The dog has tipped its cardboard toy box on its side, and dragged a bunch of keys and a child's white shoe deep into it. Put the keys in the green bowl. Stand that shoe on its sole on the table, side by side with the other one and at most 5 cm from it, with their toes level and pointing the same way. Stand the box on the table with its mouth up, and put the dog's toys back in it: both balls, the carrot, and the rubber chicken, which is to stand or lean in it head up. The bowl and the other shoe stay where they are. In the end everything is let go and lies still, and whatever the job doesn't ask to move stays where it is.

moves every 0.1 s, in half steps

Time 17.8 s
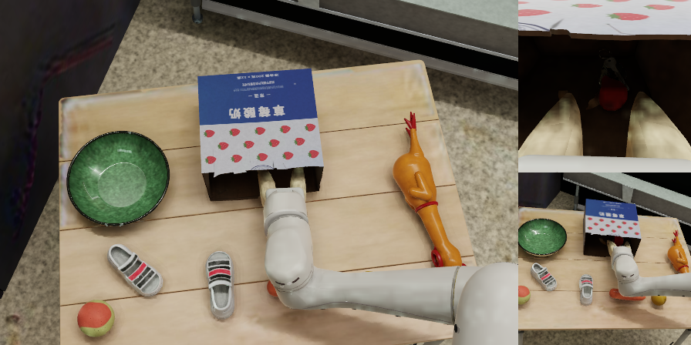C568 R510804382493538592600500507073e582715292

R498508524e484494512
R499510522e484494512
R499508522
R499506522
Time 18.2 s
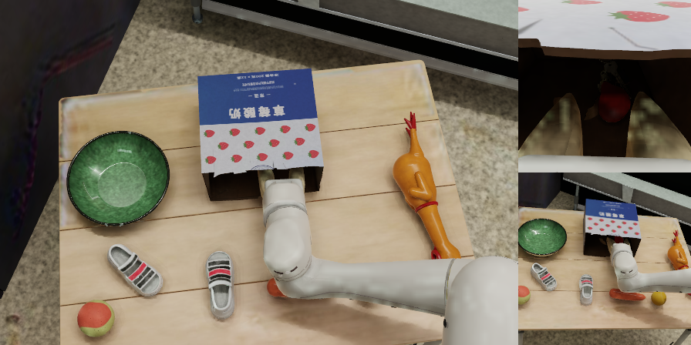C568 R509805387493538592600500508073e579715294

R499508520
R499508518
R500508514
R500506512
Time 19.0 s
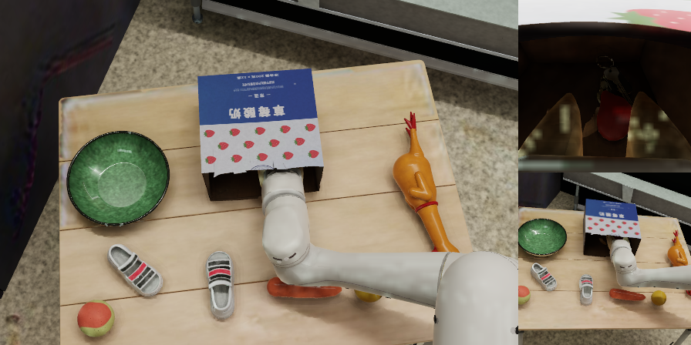C568 R509807393493538592600500507073e577716296

R499512504
R500514502e489498508
R499512504e489496508
R498504502500498500460
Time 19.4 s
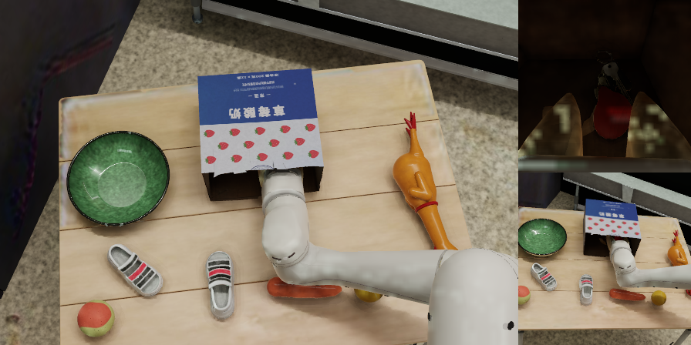C568 R509809393493539592600500507067e576716297

R498502500500498500460
R502502500500500500460
R502502500500500500460
R502502500500500500460
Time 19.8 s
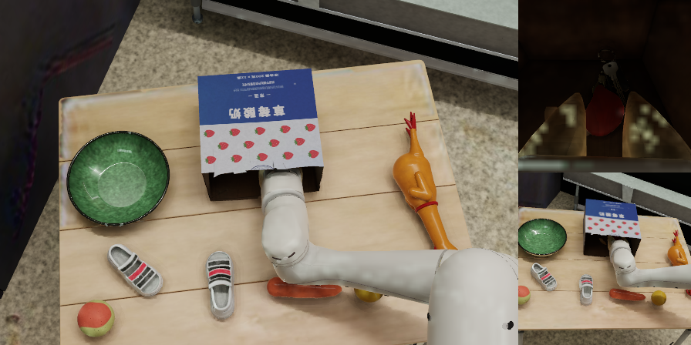C568 R509809393493538592600501508055e576716297

R502502500500500500460
R503492494
R503482490
R503484492
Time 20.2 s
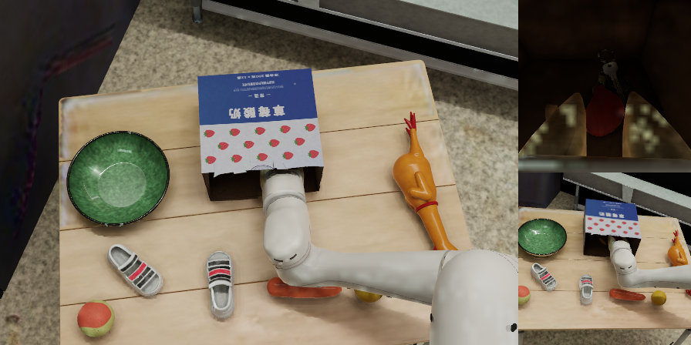C568 R509808392493539592600500508055e576715296

R500488500
R498494500
R498494500
R498496500
R500496502
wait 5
R500498488498498500490e507494493
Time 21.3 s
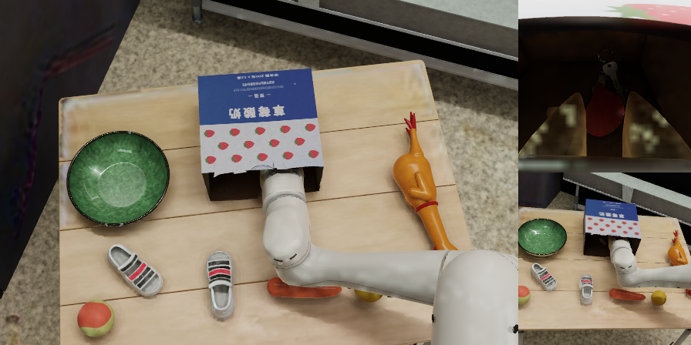C568 R509807392492539592600500508055e578714295

R499494453496490501490e530486476
R496486408495480503490e560476454
R499478374495474503490e579470433
R497470350493470503490e588464416
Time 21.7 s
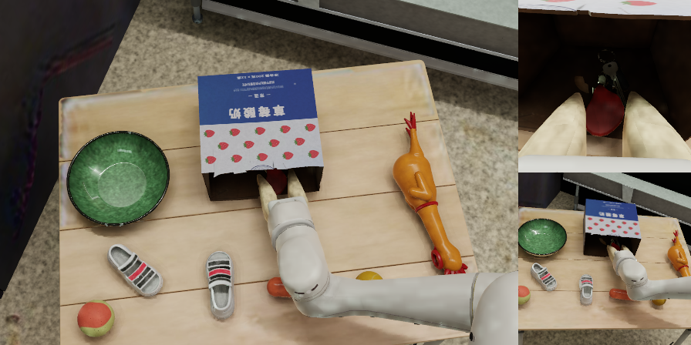C568 R507804371477542588597503524055e588709286

R496464340495470503490e585462410
R496464344498472502490e572464412
R498472370500478502490e554472425
R498480419500486502490e534482453
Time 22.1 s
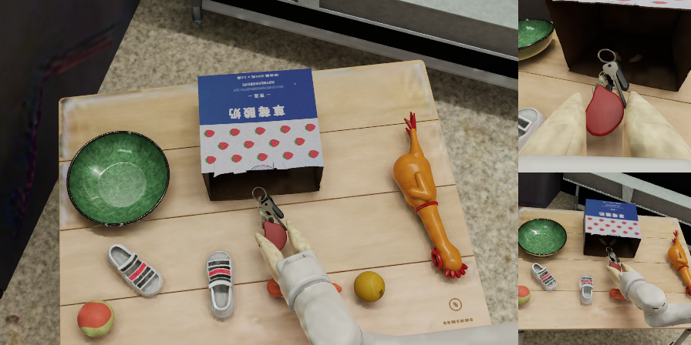C568 R506798342461543581591505541055e601703271

R501492468e513492480
R501498494
hold
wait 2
R431448500508484501490e466460523
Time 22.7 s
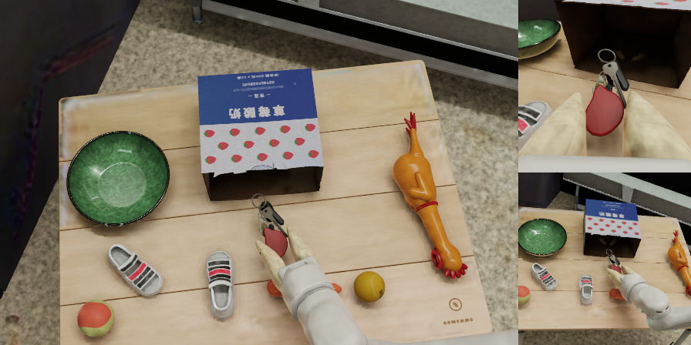C568 R504796340459543580590505543055e601700269

R304350486520454503490e401390552
R334372487518462501490e417410542
R364396473514470502490e429430526
R434456480506484501490e464462511
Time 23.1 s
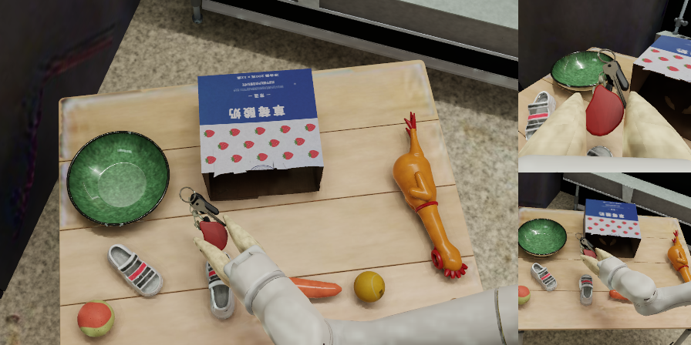C568 R476774337440534572577501563055e588686275

R463472492506490501490
hold
hold
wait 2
R488502514498502500490e488506514
